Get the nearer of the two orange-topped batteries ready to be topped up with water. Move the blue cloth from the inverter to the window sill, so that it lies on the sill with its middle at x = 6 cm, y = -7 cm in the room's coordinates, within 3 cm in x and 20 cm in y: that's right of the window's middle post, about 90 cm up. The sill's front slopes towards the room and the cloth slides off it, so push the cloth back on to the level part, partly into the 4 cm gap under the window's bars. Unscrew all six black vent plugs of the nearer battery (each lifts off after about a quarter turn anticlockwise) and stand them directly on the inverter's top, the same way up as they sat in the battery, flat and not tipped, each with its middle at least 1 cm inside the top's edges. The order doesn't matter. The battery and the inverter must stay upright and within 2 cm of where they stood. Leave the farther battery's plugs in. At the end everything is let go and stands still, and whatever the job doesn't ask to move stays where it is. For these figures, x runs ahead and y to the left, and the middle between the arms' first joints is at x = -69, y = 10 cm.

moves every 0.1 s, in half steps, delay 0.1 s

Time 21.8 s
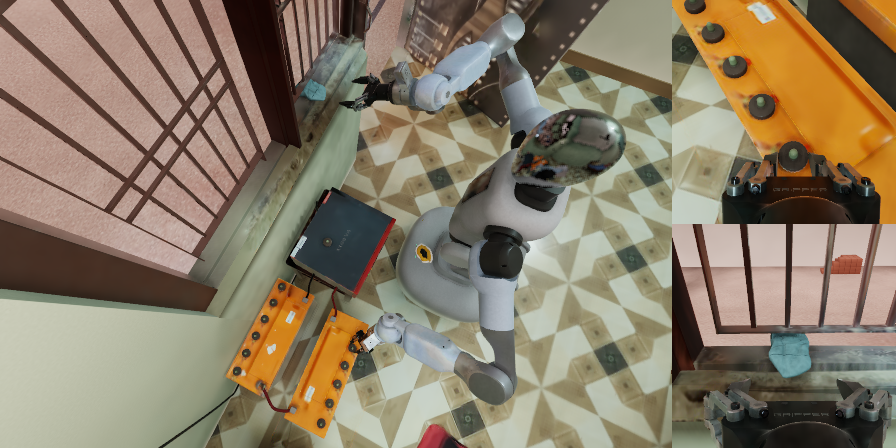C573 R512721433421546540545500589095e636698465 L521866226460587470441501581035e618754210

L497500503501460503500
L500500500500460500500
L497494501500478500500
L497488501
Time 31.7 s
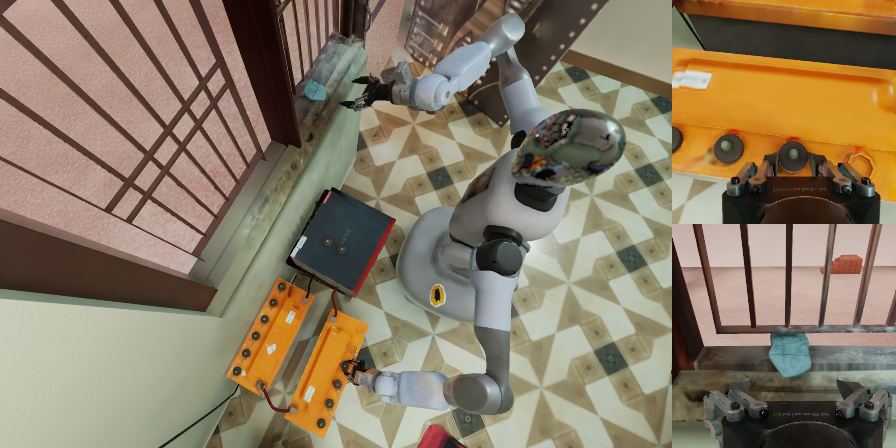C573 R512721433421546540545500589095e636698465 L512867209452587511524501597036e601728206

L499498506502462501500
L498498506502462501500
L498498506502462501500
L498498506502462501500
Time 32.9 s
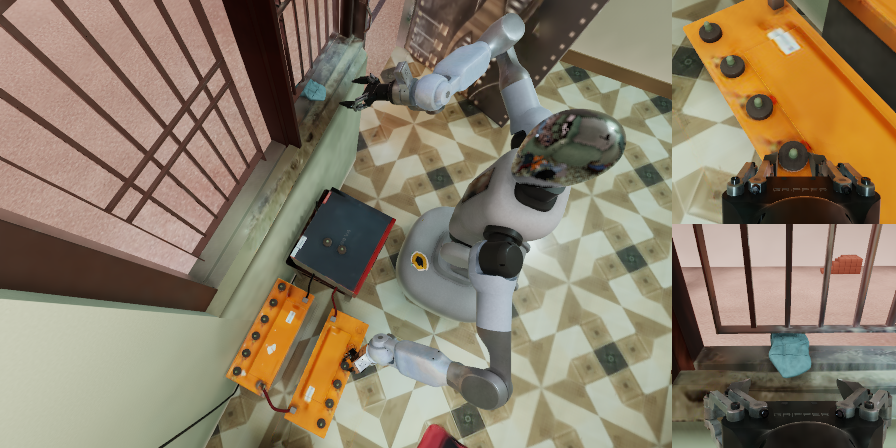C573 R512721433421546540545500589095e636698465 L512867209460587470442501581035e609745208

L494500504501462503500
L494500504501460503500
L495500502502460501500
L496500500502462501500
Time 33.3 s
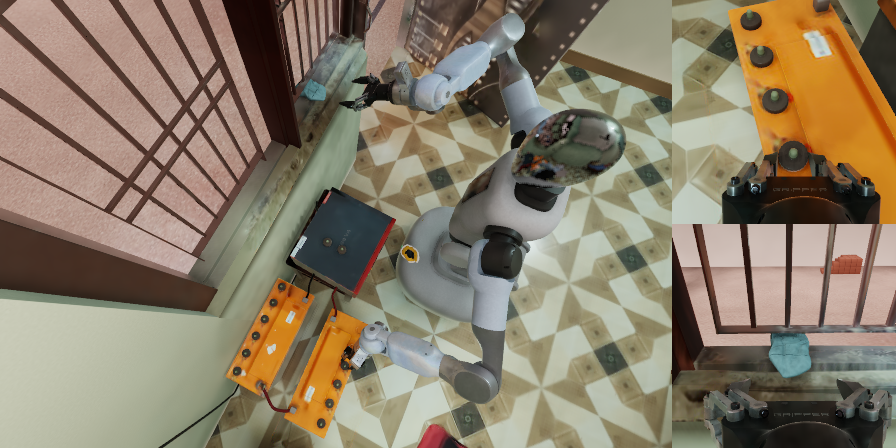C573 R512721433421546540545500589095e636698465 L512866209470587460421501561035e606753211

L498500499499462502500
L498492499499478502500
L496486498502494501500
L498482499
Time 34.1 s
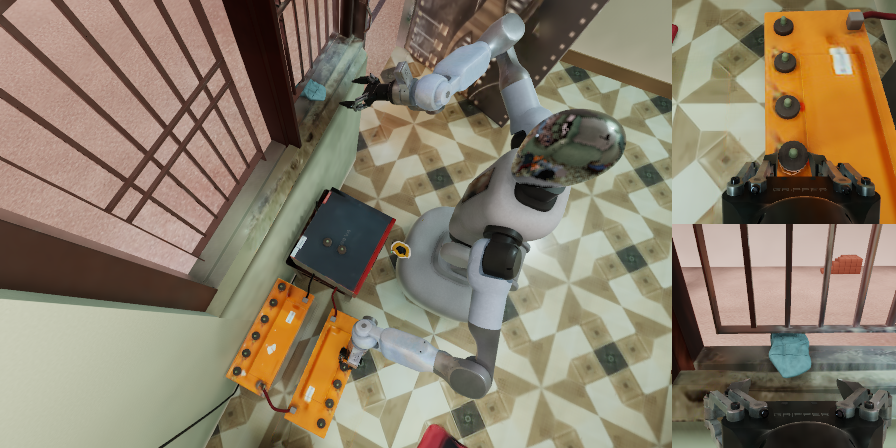C573 R512721433421546540545500589095e636698465 L512862208477587456412500547035e605758212

L503502503
L501502503
L501502503
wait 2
L502486516500504500490
L503472528500508500490
L502444551500516500504
L503424569499522502500
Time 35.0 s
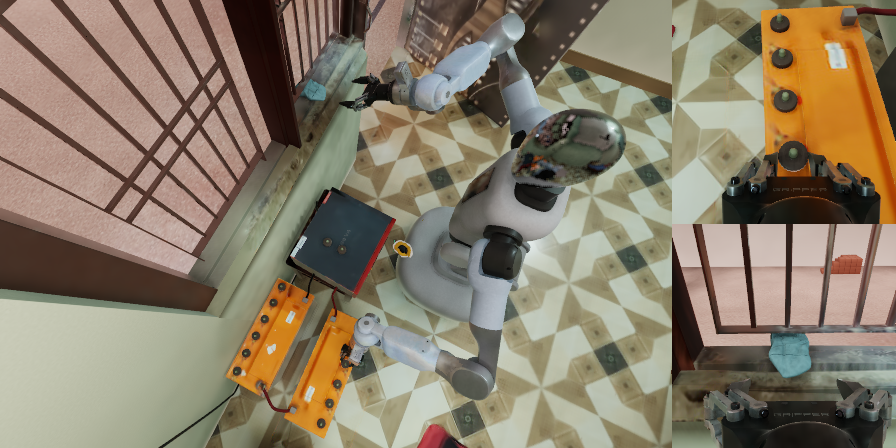C573 R512721433421546540545500589095e636698465 L513857213475587457414501551035e607755211

L503410586499526502500
L509406591500528500500
L504402593501530503500
L506404594499530502500e497456488
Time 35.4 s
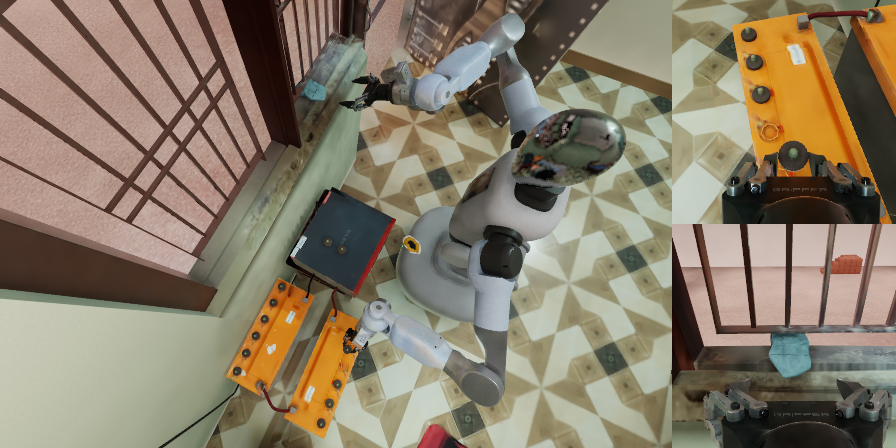C573 R512721433421546540545500589095e636698465 L515839230467587463425500567035e609748208

L506404592500528500500e488454488
L506404594500530500500
L506404592501528503500
L506404594501528503500
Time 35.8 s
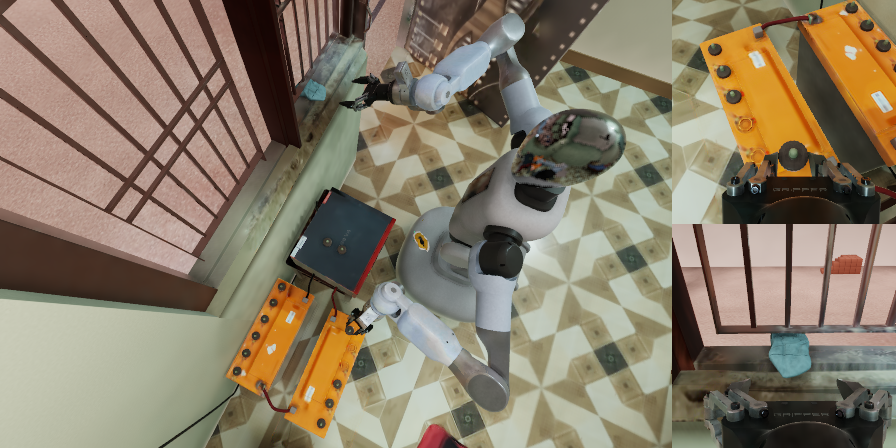C573 R512721433421546540545500589095e636698465 L517822246462587469438501578035e607742207

L504408597501530503500e458458497
L503410601501530503500e444448498
L510430609499532502500
L509446617499534502500
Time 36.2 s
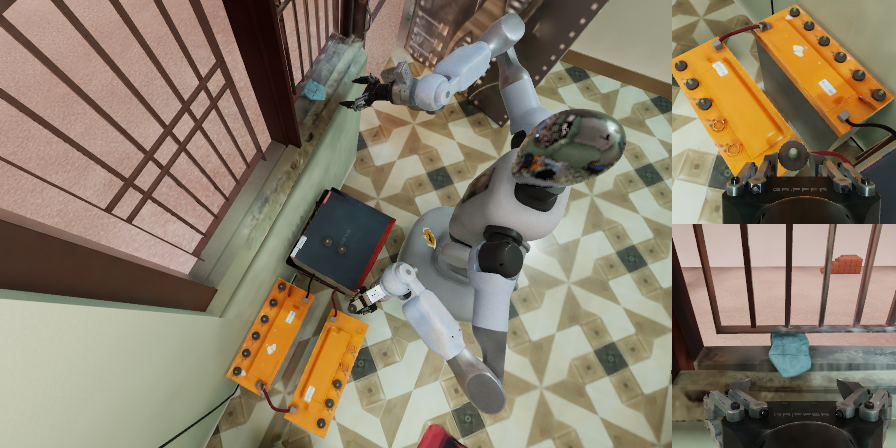C573 R512721433421546540545500589095e636698465 L519803269455587479458500591035e596734208

L512468625499534502500
L510484628499534502500
L517498629500534500500
L516500626500532500500
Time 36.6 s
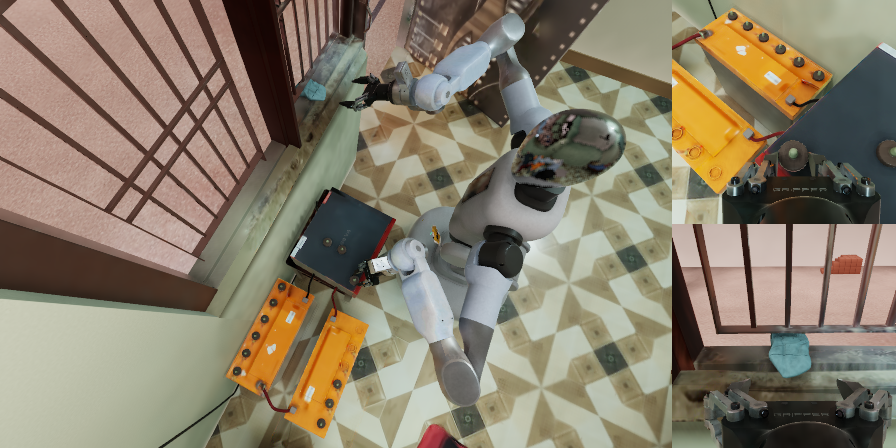C573 R512721433421546540545500589095e636698465 L521799295451586491480499598035e576722215

L514518600498526499500
L509534576497520501500
L507540535496510498500
L504536506
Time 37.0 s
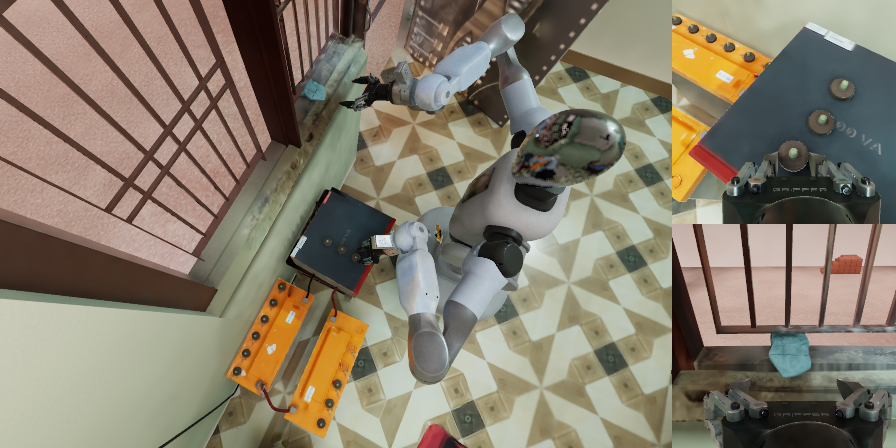C573 R512721433421546540545500589095e636698465 L524804312450586498495500600035e559711227

L500522496
L499510497
hold
hold
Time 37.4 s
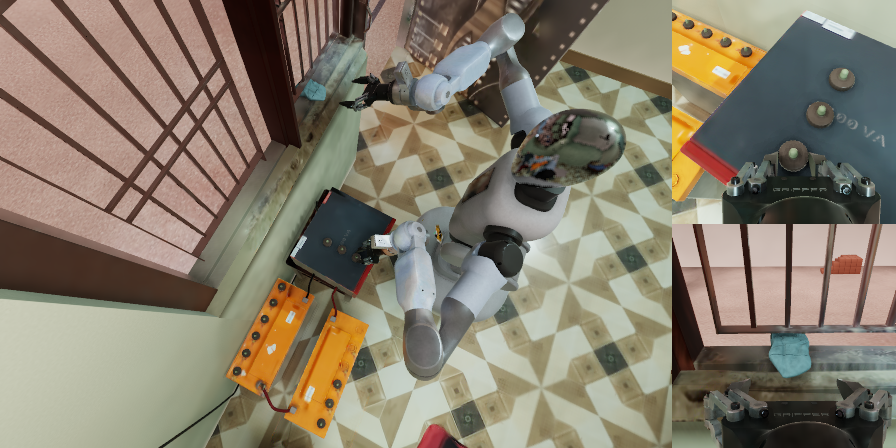C573 R512721433421546540545500589095e636698465 L524806311450587497494501600035e556711229

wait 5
L500500500500500500514
L500500500500500500513
L500500500500500500510
hold
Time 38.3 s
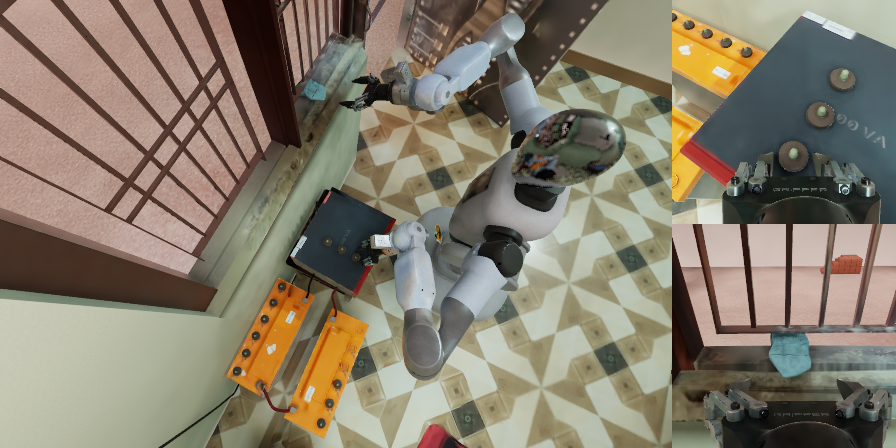C573 R512721433421546540545500589095e636698465 L524806311450587497494501600047e556711229

hold
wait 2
L500480500
L500460500
L493448471504502502500
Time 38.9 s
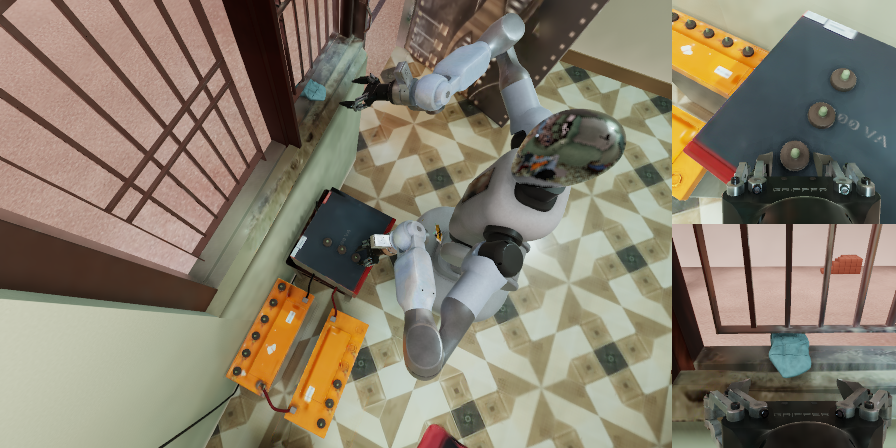C573 R512721433421546540545500589095e636698465 L524805311451587496494501600047e559712227

L489450439504506502500
L485474402502506501500e670620396
L481492386502506501500
L483508376503504499500
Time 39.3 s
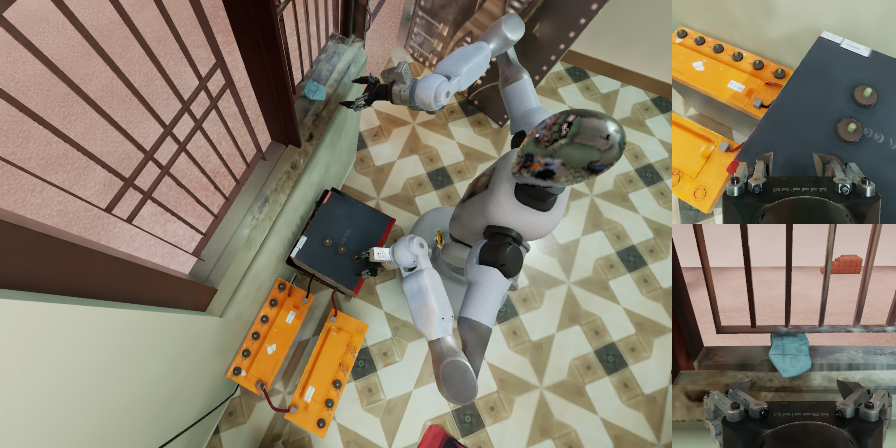C573 R512721433421546540545500589095e636698465 L521798293451587499502502600047e588729211

L477510375504504502500
L481526372502504501500
L483538371502504501500e616398482
L491556368497506497500e582372487
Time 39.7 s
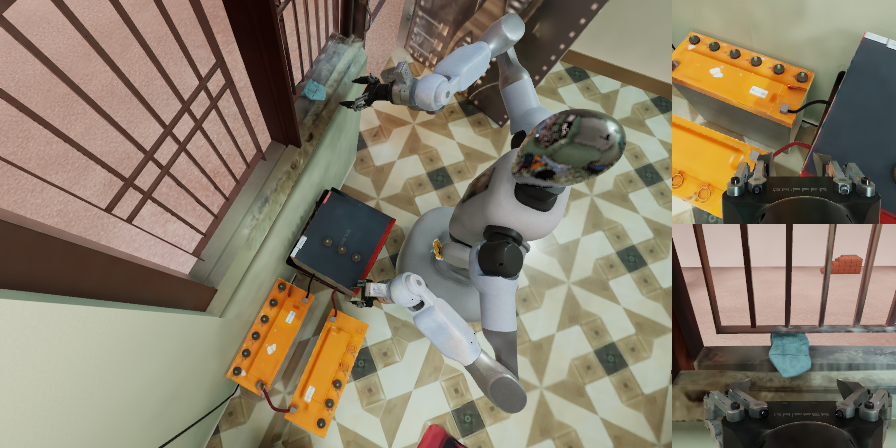C573 R512721433421546540545500589095e636698465 L516802270449586506508498600047e620739206

L495570363493506495500
L497578368497504497500
L495578378499504497500e517454501
L496580381500502496500e490442498
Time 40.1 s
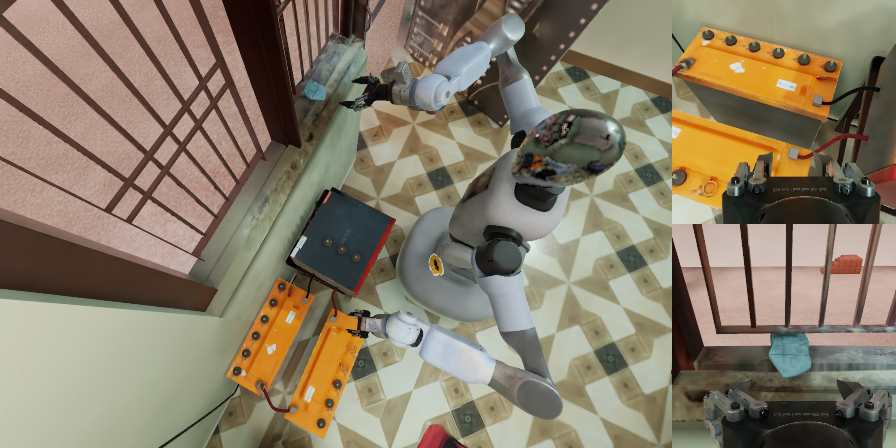C573 R512721433421546540545500589095e636698465 L513816247449586508515499599047e629724205

L497580379497504497500
L495580378497506497500
L495580378497506497500
L491578379498504499500
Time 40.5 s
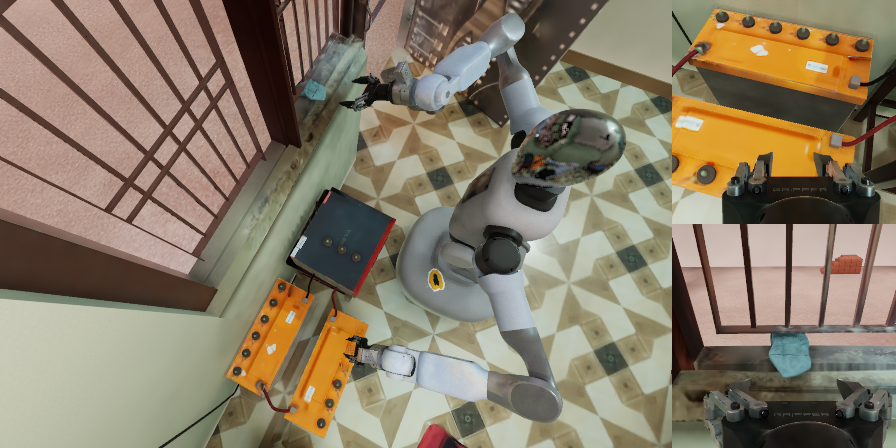C573 R512721433421546540545500589095e636698465 L511831225450586511521500598047e624719205

L493578378499504497500
L493578378497506497500
L490574376496506498500
L493576388496504498500e426532505
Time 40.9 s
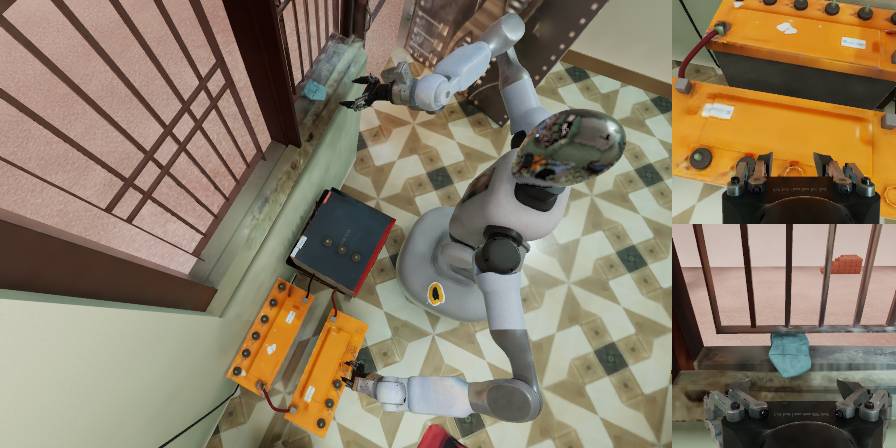C573 R512721433421546540545500589095e636698465 L509846203452586515527499596047e611721205

L493578399496502498500e415536510
L489562443
L492548473
L498526495
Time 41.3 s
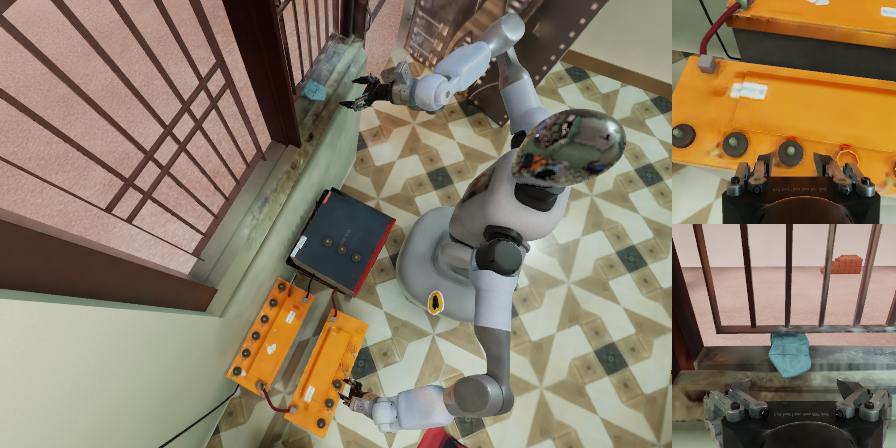C573 R512721433421546540545500589095e636698465 L507859191452587514528500596047e598725206

L500508496
hold
hold
hold
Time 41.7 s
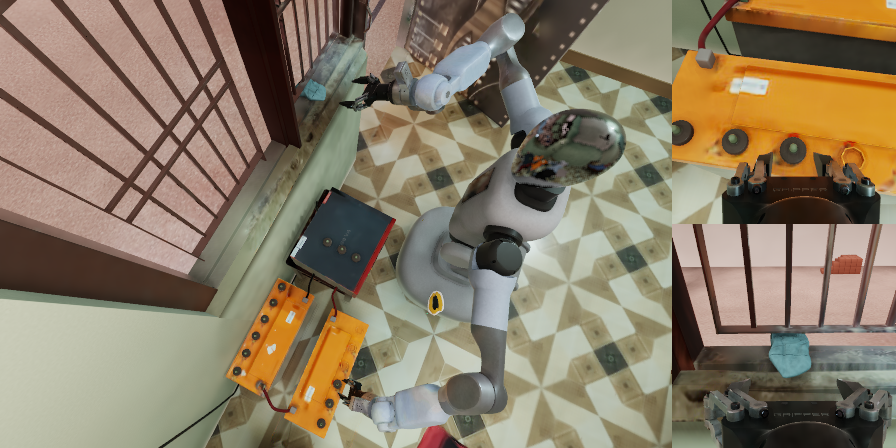C573 R512721433421546540545500589095e636698465 L507860191452587514528500596047e595726207

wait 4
L497506501
L495514502
L492516503
L493516501
L493514501
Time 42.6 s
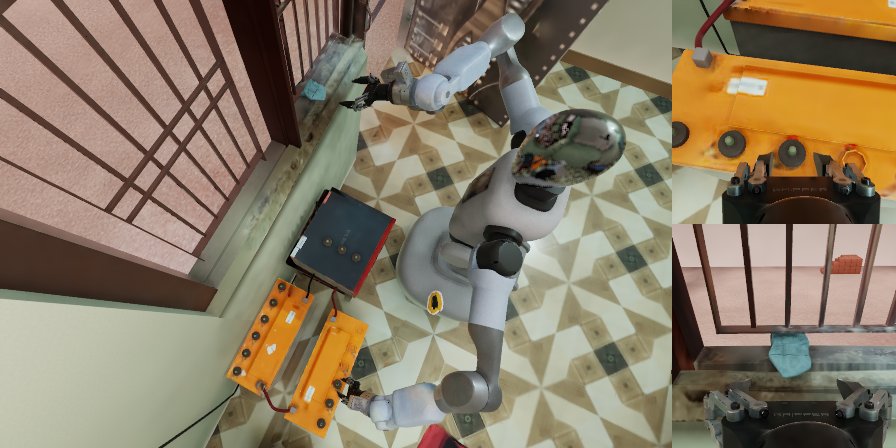C573 R512721433421546540545500589095e636698465 L506863191452587514528500596047e592727208

L493514501
L491516501
L490516502
L495508502500500500485
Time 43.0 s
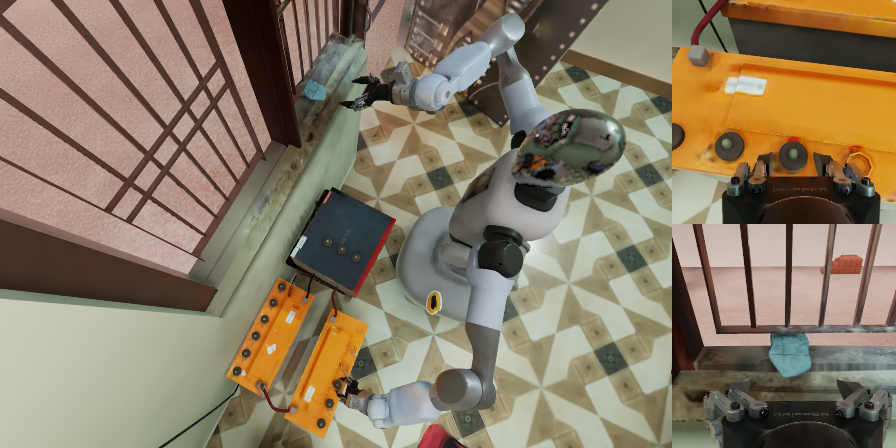C573 R512721433421546540545500589095e636698465 L504866192452587514529500596047e590730209

L500504500500500500485
L503502497500500500489
hold
hold
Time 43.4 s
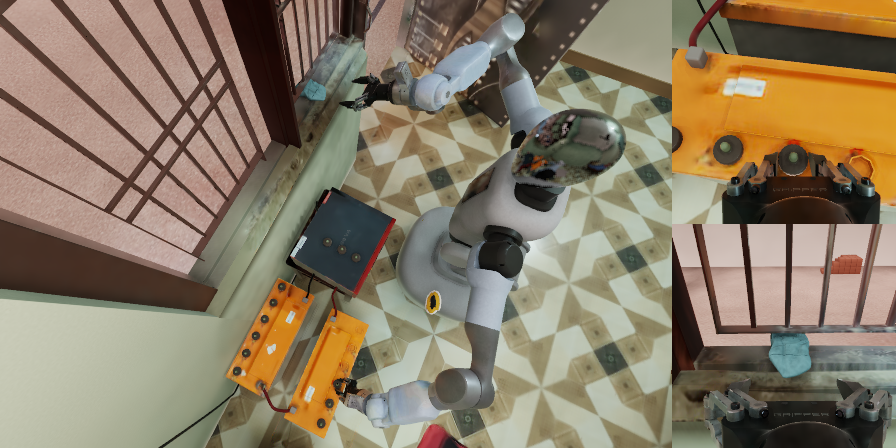C573 R512721433421546540545500589095e636698465 L503866192452587514529500596035e590731209

hold
L504502502500494500507
L504500502500486500500
L503500503500478500500
L505502504501474498500
L502502505501468498500
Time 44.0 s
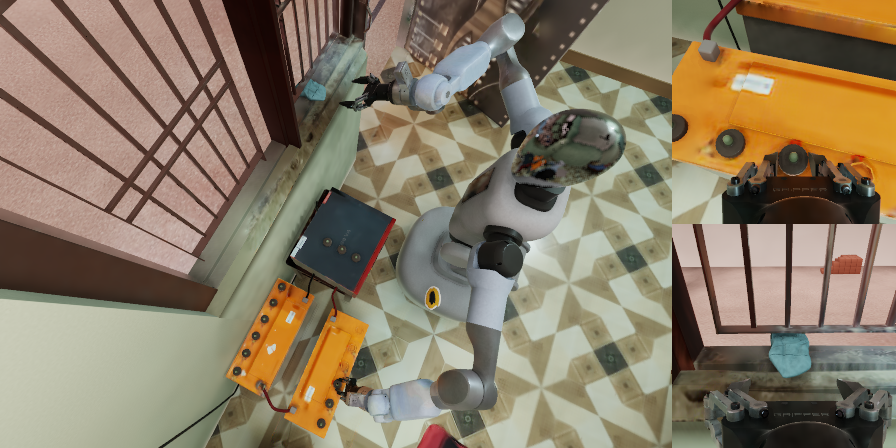C573 R512721433421546540545500589095e636698465 L503866192450587507514500599035e592730208

L502500505500464500500
L501500507500462500500
L501500507502462501500
L501500507502462501500e530524495
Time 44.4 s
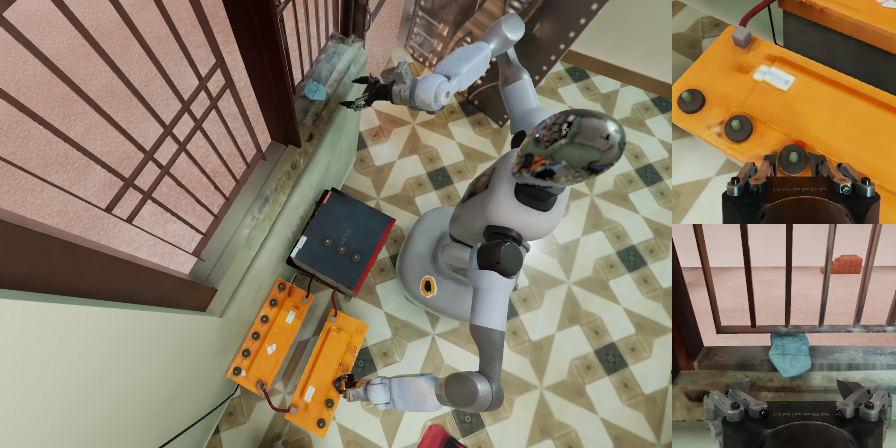C573 R512721433421546540545500589095e636698465 L503866191450586492485501599036e596731207

L499500506502462501500e525528498
L499500508502462501500
L499502508500462500500
L497502507502462501500
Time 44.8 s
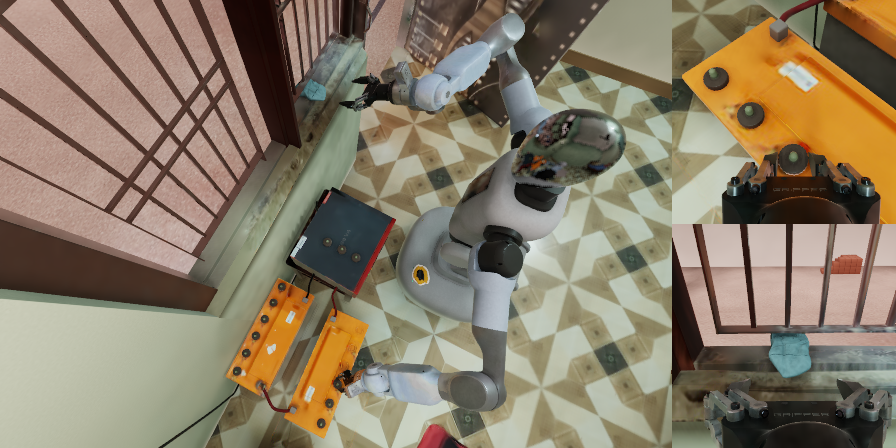C573 R512721433421546540545500589095e636698465 L504866191455586478457501590036e600736207

L497502507502462501500
L497500507502462501500
L497500507502462501500
L497500507500462500500
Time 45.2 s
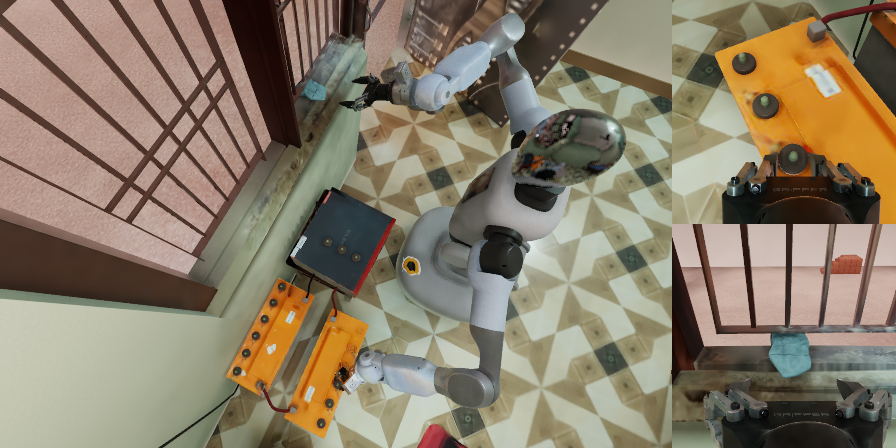C573 R512721433421546540545500589095e636698465 L504866191463586466433500574035e599742208

L495500507500462500500
L495502507502462501500e493552517
L495502507502462501500e494554519
L498500506502462501500
